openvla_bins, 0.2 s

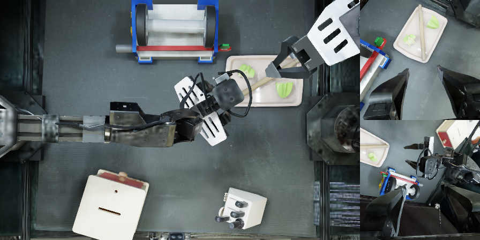R 155 -87 436, -38 30 87, -72 50 -49, 56. L 93 -48 689, 56 -31 77, 53 85 -4, 49. Camera 854, 1 -3 -100

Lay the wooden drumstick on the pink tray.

128 128 128 128 128 128 237 128 128 128 128 128 128 208
